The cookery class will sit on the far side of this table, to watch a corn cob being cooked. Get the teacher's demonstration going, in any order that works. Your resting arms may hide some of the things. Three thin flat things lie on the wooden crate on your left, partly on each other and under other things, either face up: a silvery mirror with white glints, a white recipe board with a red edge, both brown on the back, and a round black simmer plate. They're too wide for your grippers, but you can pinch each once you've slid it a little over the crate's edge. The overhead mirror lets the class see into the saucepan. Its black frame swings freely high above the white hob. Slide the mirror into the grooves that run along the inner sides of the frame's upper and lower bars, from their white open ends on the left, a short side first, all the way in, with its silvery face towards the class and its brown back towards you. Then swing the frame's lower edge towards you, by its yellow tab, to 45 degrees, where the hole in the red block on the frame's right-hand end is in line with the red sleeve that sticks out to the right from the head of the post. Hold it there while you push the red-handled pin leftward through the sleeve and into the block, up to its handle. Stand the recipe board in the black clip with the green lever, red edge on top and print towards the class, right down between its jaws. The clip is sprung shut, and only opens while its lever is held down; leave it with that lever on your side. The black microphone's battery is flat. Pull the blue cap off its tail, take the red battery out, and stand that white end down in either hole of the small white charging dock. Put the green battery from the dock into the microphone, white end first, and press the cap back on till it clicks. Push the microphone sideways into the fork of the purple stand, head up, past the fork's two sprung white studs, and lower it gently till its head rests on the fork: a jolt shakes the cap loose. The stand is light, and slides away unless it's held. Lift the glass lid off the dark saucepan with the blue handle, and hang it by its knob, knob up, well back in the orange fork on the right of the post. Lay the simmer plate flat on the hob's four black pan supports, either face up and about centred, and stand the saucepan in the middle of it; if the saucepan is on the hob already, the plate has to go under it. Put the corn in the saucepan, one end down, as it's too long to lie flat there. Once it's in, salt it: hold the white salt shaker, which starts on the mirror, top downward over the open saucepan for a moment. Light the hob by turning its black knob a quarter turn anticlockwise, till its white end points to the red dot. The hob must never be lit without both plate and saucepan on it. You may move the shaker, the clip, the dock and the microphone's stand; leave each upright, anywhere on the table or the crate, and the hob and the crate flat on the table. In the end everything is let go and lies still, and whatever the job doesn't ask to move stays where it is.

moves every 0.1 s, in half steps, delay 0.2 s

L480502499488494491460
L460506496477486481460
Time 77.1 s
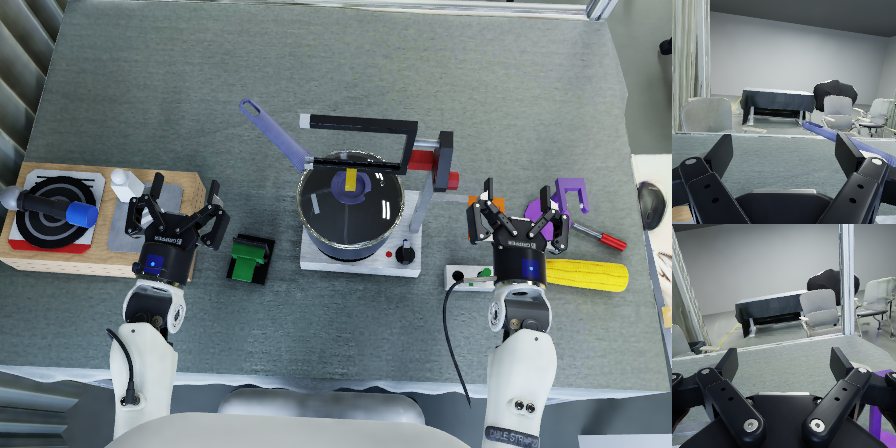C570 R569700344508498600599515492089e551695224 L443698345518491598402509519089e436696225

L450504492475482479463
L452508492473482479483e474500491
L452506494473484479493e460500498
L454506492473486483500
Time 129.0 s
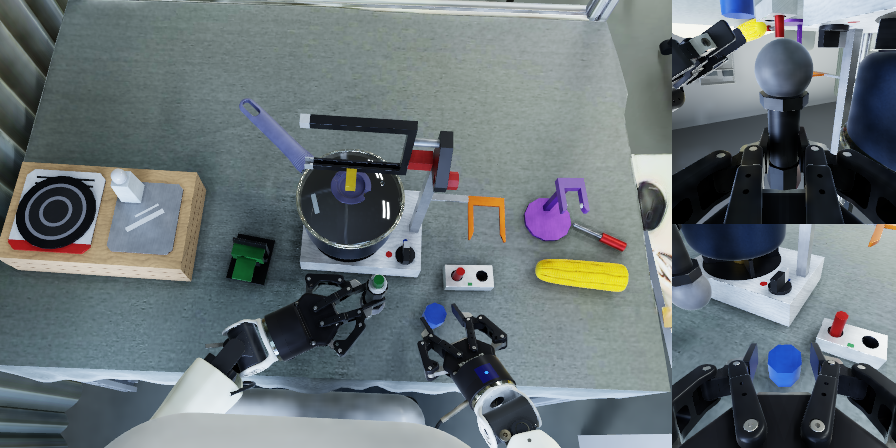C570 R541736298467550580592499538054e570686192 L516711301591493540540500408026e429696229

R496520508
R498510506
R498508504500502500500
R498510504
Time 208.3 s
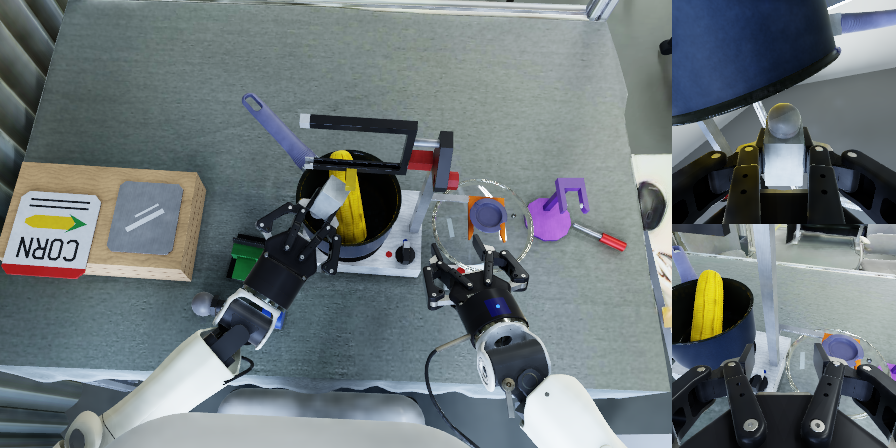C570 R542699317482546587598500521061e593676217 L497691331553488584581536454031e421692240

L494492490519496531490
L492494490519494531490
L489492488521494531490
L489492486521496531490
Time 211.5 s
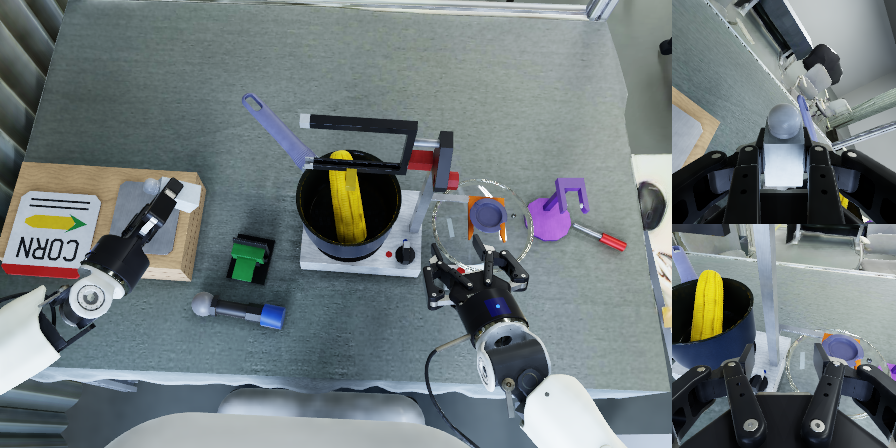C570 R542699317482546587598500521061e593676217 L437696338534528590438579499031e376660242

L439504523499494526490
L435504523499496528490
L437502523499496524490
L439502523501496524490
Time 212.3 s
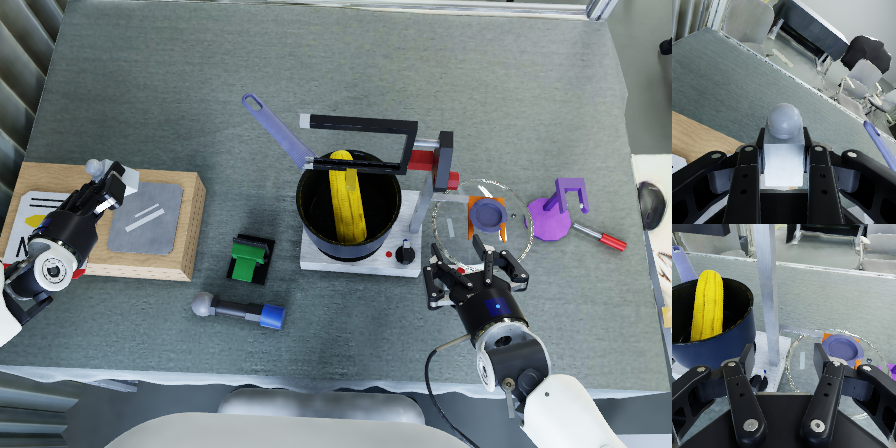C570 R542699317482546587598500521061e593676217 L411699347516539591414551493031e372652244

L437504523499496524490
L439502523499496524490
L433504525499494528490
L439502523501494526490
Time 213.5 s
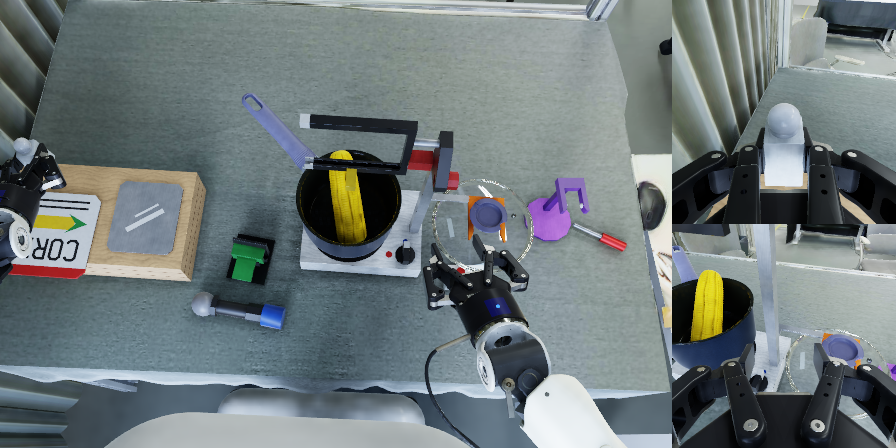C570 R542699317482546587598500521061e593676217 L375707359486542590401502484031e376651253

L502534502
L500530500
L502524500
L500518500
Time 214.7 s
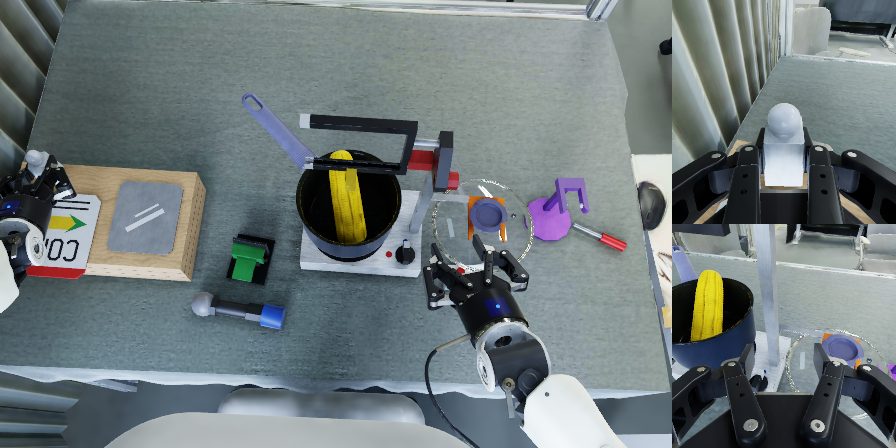C570 R542699317482546587598500521061e593676217 L374718359485542590401500484032e381658256

L502498502500500500505
hold
hold
hold
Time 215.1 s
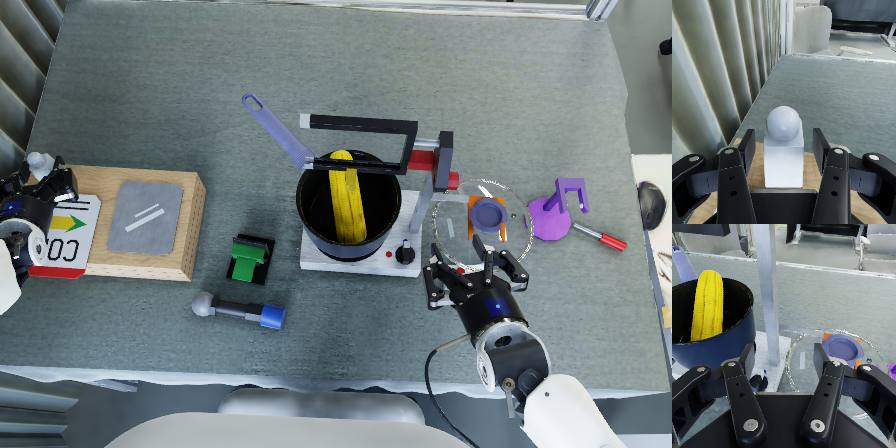C570 R542699317482546587598500521061e593676217 L374719359485542590401500483054e381657255

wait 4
L504472466
L509442434500502500500
L505448424500512510471
L505466432503520516471
L505486442501526520481
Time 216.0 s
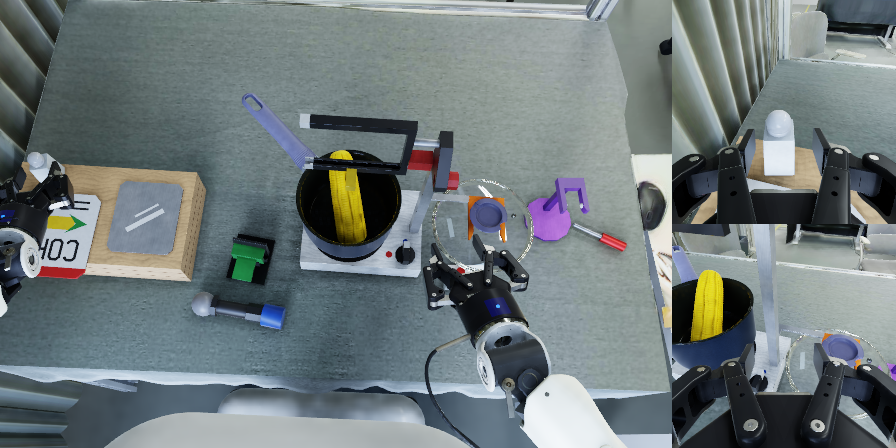C570 R542699317482546587598500521061e593676217 L376711352486541590401499486049e374652249

L504496452501530524500
L504500456501530524500
L504502456501530522500
L504502458501532522500
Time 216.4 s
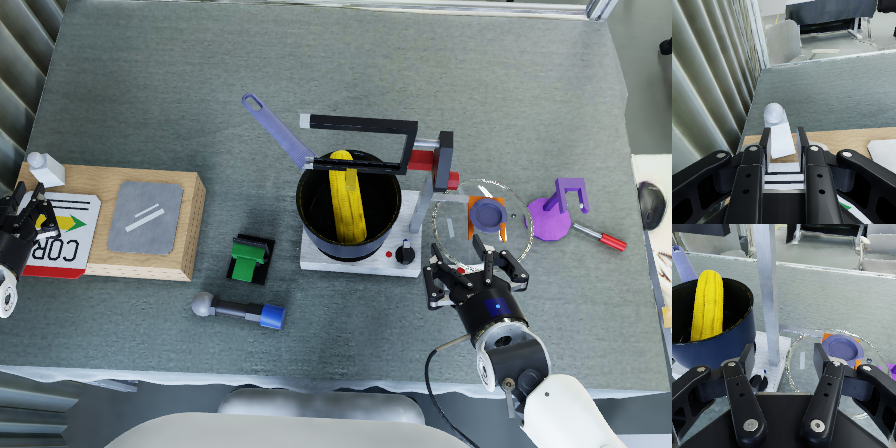C570 R542699317482546587598500521061e593676217 L378707341498538593401484505026e368644241

L504502458501530524500
L502500458501530524500
L504500456501530524500
L502500456501526526500
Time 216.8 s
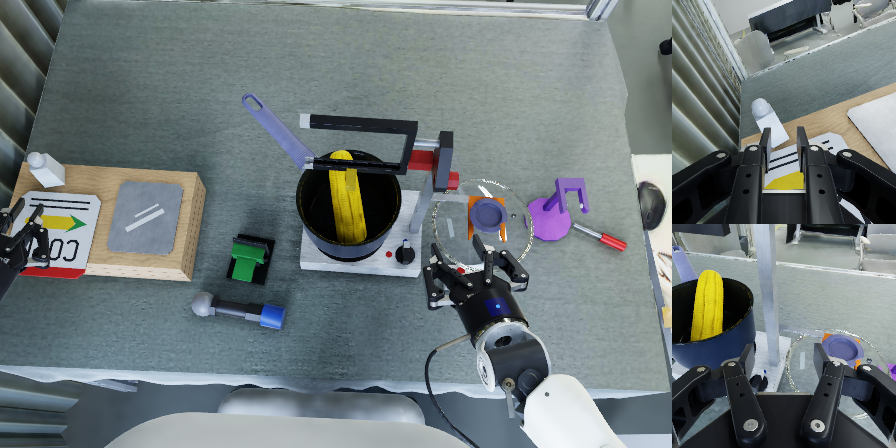C570 R542699317482546587598500521061e593676217 L380707333514537592409467527026e365639237

L504500458501526528500
L504498460501522530500
L502498460501518532500
L502498460502516534500
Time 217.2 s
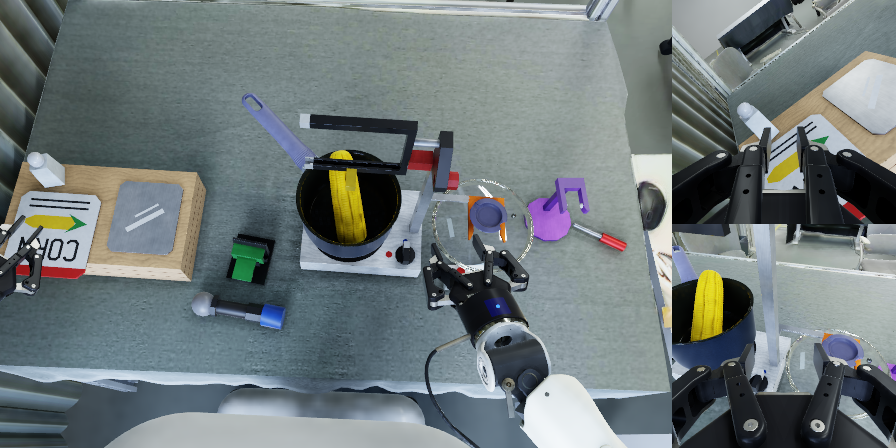C570 R542699317482546587598500521061e593676217 L381706325524540589425450543026e364634234

L500498462502512536500
L500496466504506538500
L503496468504502538500
L503496470504500536500
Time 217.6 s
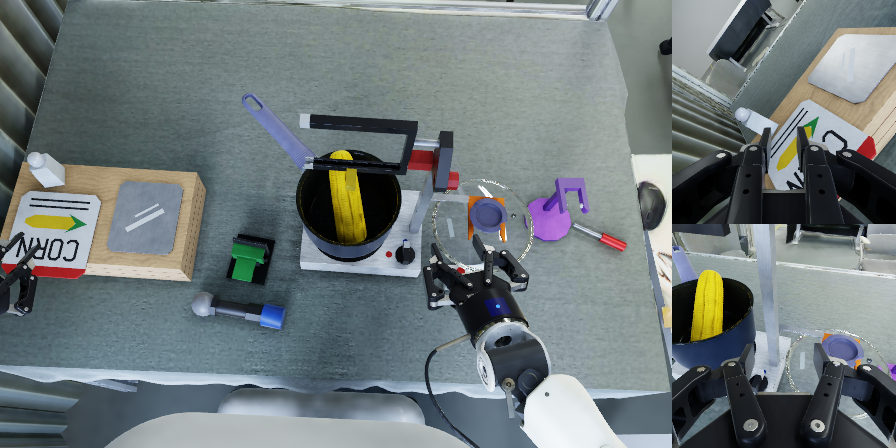C570 R542699317482546587598500521061e593676217 L381705318522544587445431548026e362629231

L501496474504498536500
L501496474504496538500
L503496474506496538500
L505498474506496536500
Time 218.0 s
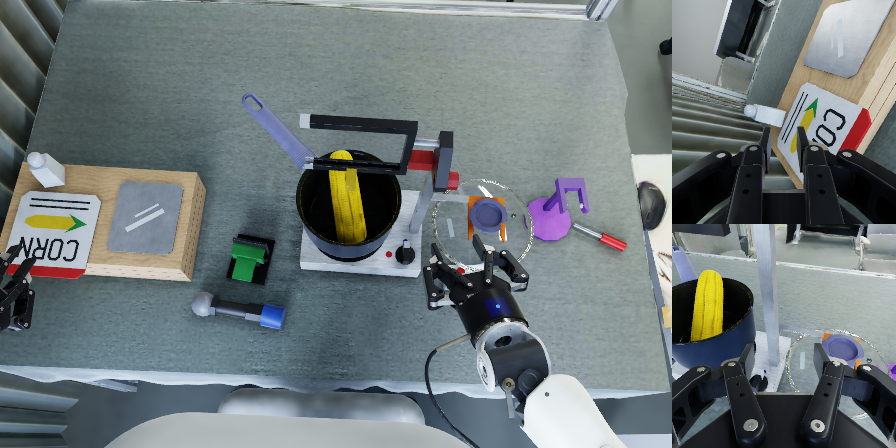C570 R542699317482546587598500521061e593676217 L381703313509545589467417545026e362626229

L505502474506496534500
L507510472512498534500
L507520472516498533500
L509546472521498523500
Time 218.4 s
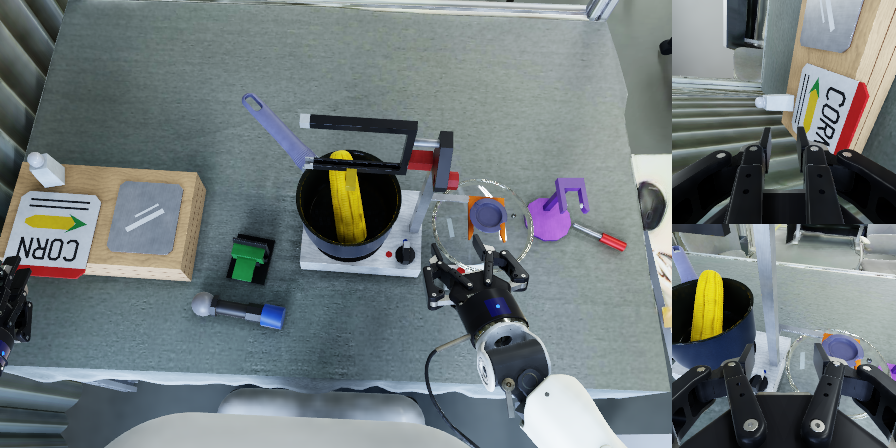C570 R542699317482546587598500521061e593676217 L381702308494539592490408539026e362628229

L511562473527500515500
L511578475528502505500
L509578482526504495500e539612480
L507564488520504495500e538594460
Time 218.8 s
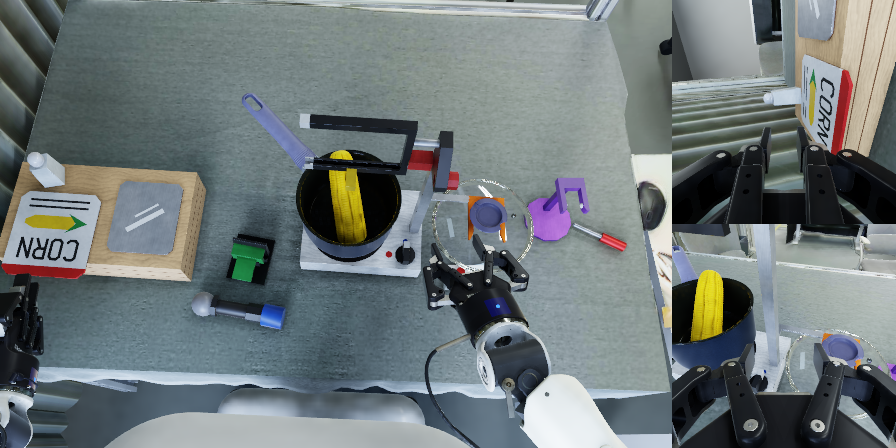C570 R542699317482546587598500521061e593676217 L383709304489519597505402520026e365643230

L503554488514502495500
L502544492512502495500
L498538490510500496500
L496528498
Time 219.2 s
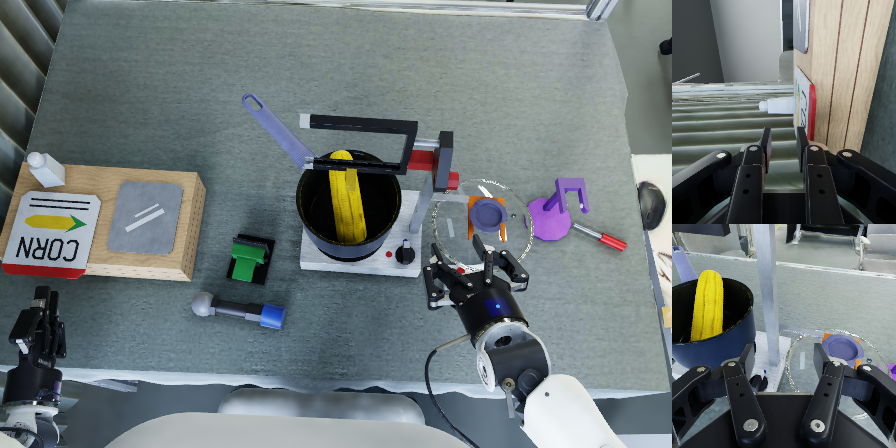C570 R542699317482546587598500521061e593676217 L385720303493504600502400504026e373661224

L496520506
L499512514e522524489
L499510514502500500500e523526483
L496512504
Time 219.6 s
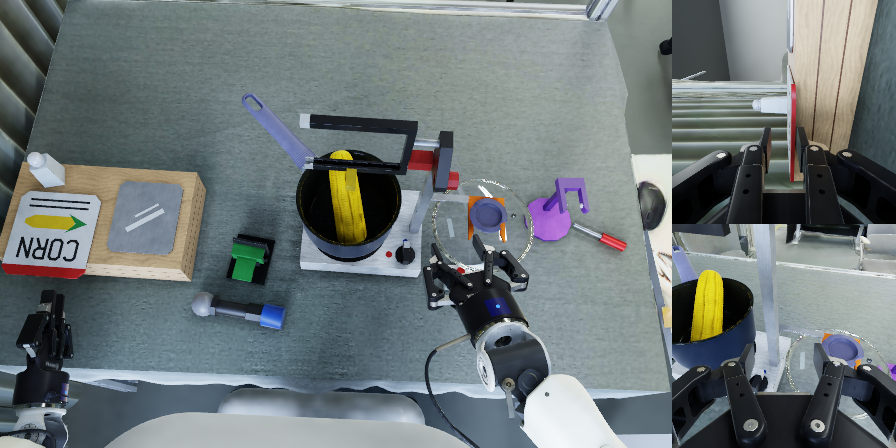C570 R542699317482546587598500521061e593676217 L385725304494501600501400501026e379670219

L496512506
L499510512
L500506508e521520487
L502504502e517516483
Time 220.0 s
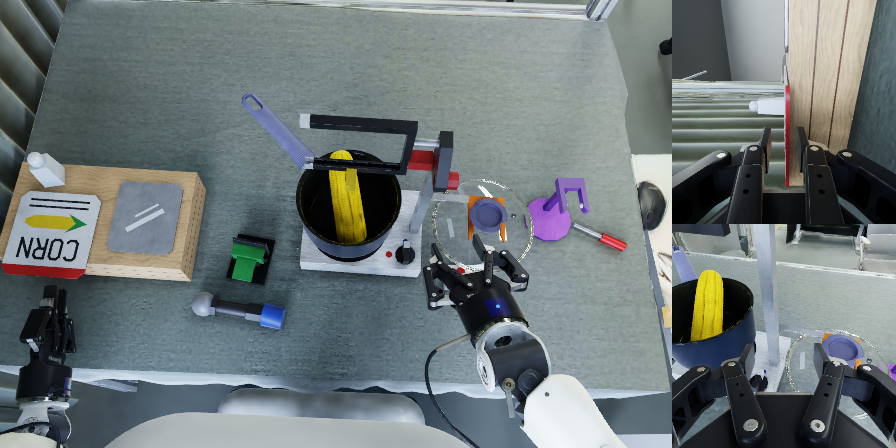C570 R542699317482546587598500521061e593676217 L384727306493501600501400501026e382673217

L496506492
L498504498
hold
hold
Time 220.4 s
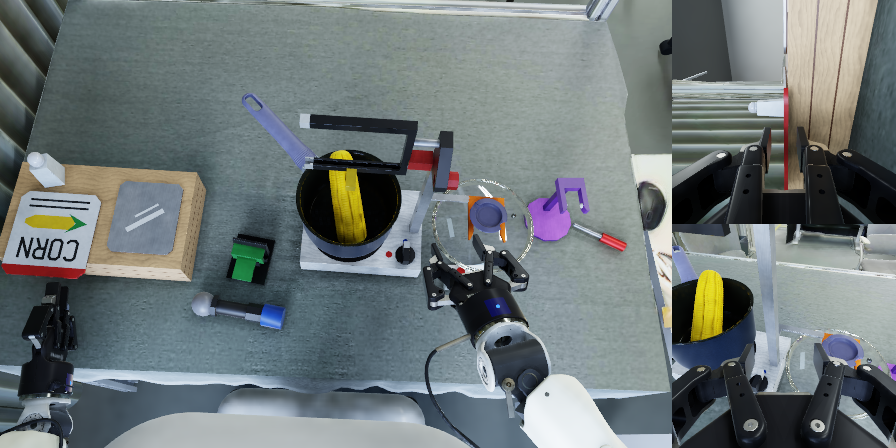C570 R542699317482546587598500521061e593676217 L384727307493500600501400500026e384675216

hold
L499502512
L499500522
L501496526504500500500
L501498516e520518495
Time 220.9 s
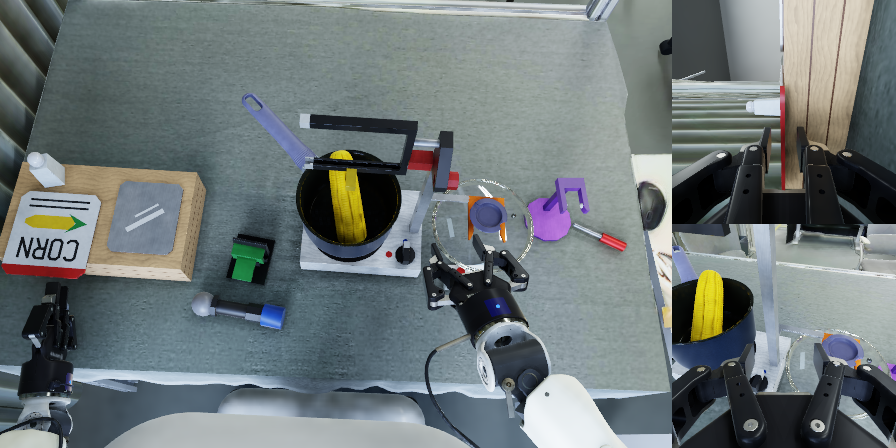C570 R542699317482546587598500521061e593676217 L384728308493501600501400501026e385676216

L501500514e520518489
L496502510
L499500512
L499498516
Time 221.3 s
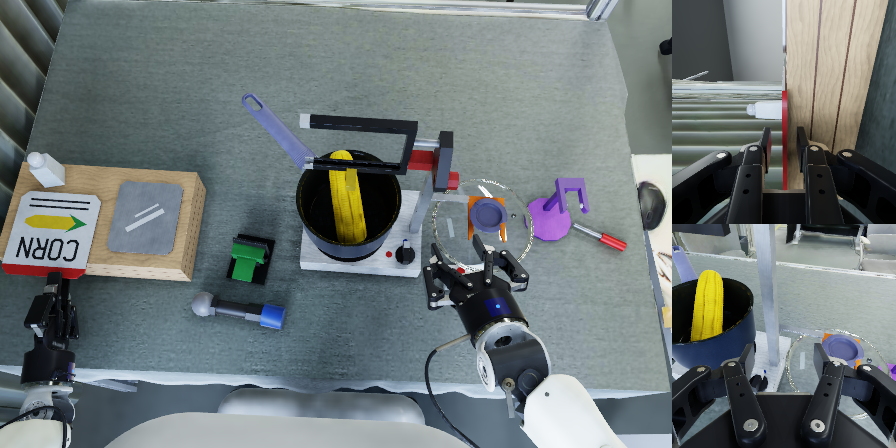C570 R542699317482546587598500521061e593676217 L384728312493499600501400500026e388678217

L499498518e514512499
L501498514e516514493
L498500502500498498474
L498502498500500500474
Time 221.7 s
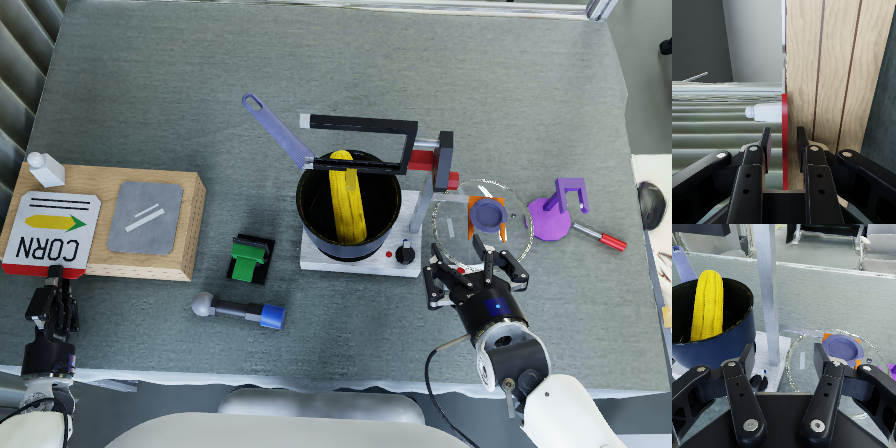C570 R542699317482546587598500521061e593676217 L384727315493499600501400499026e389680217

L500500500500500500486
L500500500500500500495
L500500500500500500495
L500500500500500500495
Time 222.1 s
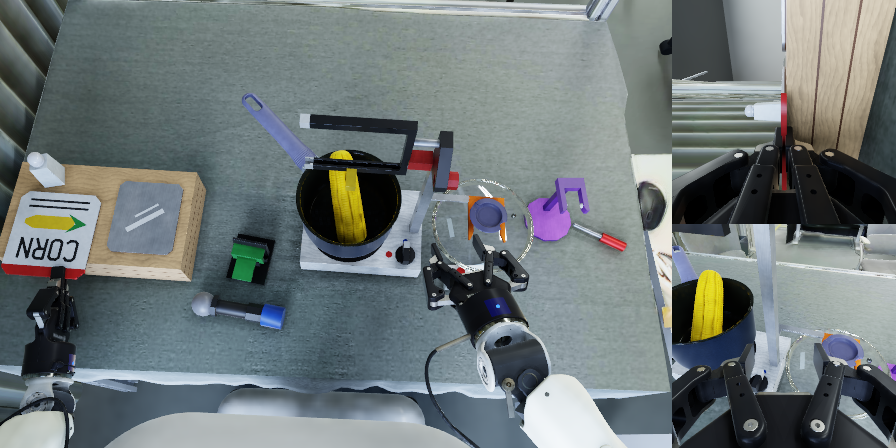C570 R542699317482546587598500521061e593676217 L384728315493499600501400500005e390680217

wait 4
R472510491498496500460 L500488496
R443520485498494500460 L502478492
R429520483496494500460 L500472490
R429520483496494500469 L504474492496502496495
R429516483498494500481 L510476494494502492495
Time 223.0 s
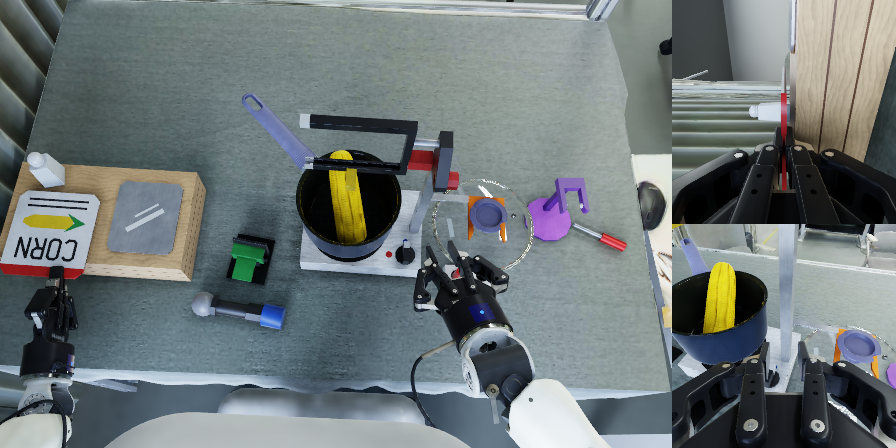C570 R536702314480548586597499523025e590678218 L384725314493500600500400500005e388679215

R429520483496494500500 L514476493494502492495e487482471
R429520485496492500500 L522472491489504488495e481474469
R429520487496494500500 L530468489485506485495
R431520487496494498500 L532464491483508485495
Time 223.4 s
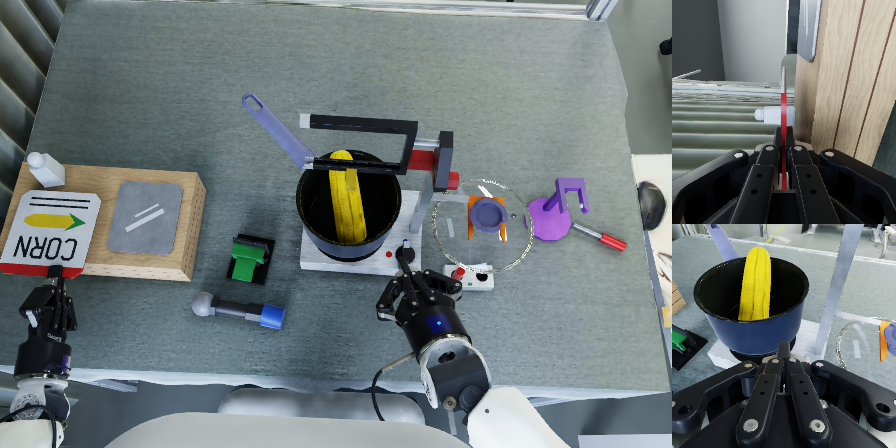C570 R522706311477550583596499528000e582684220 L387720313495505600494400505005e384674210

R427520489496494500500 L532464493483506483495
R428520493496494500500e444526511 L532464493485506483495
R428520495496494500500 L534464490485508483495
R428520499496492500500 L534464490485508483495
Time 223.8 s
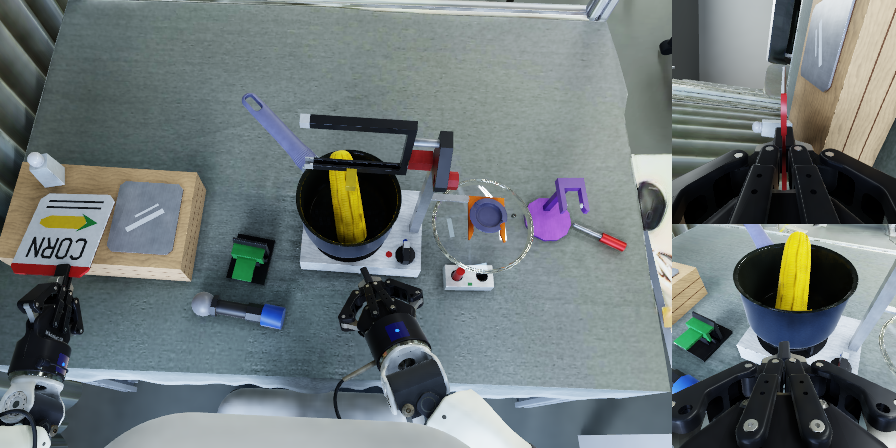C570 R508711308474553581595499532000e573688223 L393714311500517598482403517005e377666207

R426520503496492498500 L534464492485506485495
R428520505496494498500 L534466492483506485495
R426518509496494500500 L536464494483508485495
R429520513496494498500 L536464494485508485495
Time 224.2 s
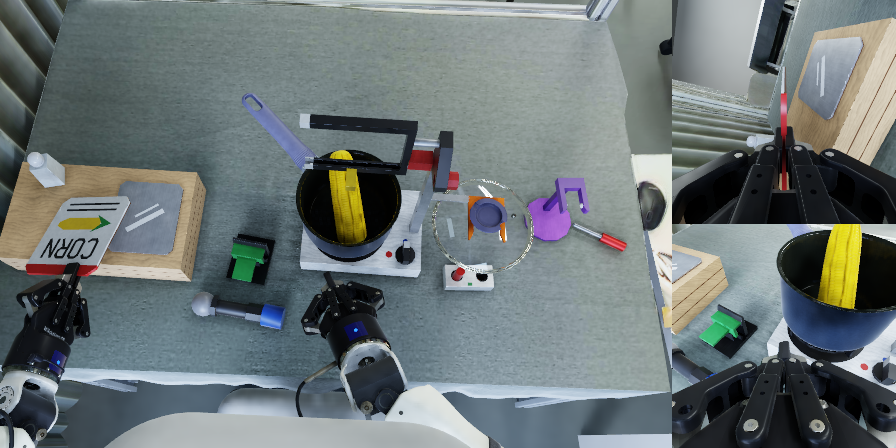C570 R494716308470556578593499536000e562692226 L400707310507528596471409529005e372657207

R429518515498492498500 L538464494485508485495
R429518515498492498500 L540466496483510487495
R429518515496494500500 L544466498481510489495
R427516515496494500500 L544466498481510489495
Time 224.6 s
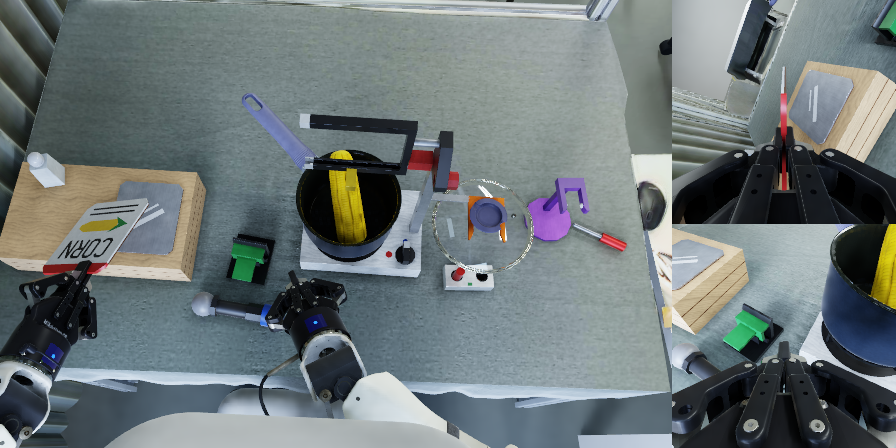C570 R480721310468558575592499540000e551693231 L408701308516539591462418542006e368650210

R429518517498494498500 L554464504481514489495
R429520519498492498500 L562464505478516491495
R449514514498494500500 L546468508486512495495
R467520520 L551472512486514499495
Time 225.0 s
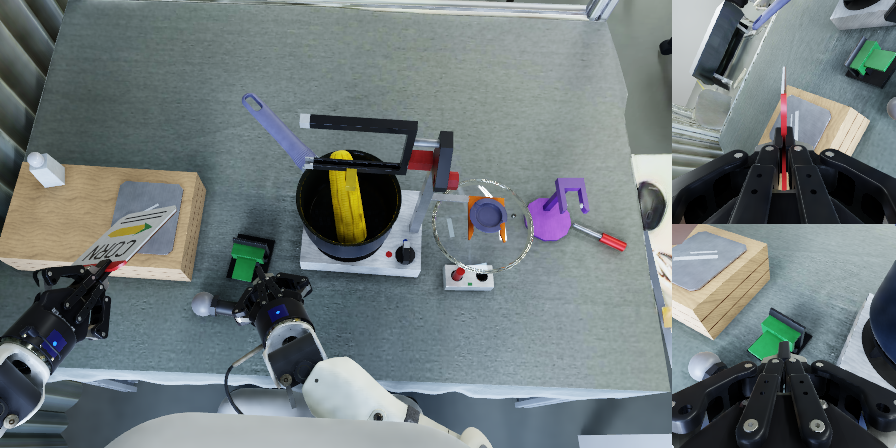C570 R466726313466561571590499544000e540693236 L418696307527552581459430558005e365644215

R473536527e476486535 L562480509478518501495
R479530523e484486537 L555472514488514499495
R491506514 L553476518490516500495
R496498504 L565488515480520505495
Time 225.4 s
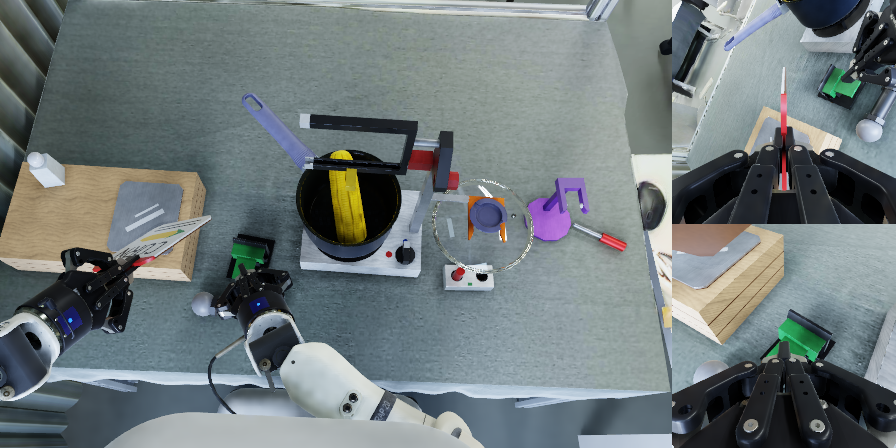C570 R459732316464562570589500546000e533691241 L429692308536563569465440572005e366647223

L551482520488514505495
L553480524490516506495
Re509492520 L561492521481520513495
Re511492524 L569488529481520517495
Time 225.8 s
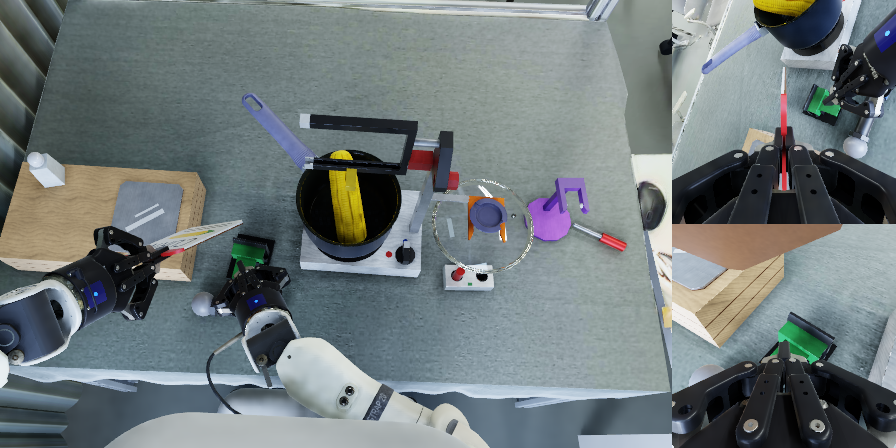C570 R458732317464561570589500546000e533690243 L439691310540572556476449583005e371654235

R502496506 L565488531481518519495
L559490529481516521495e557482614
L553494530481514525495e557464610
L541496530483512529495
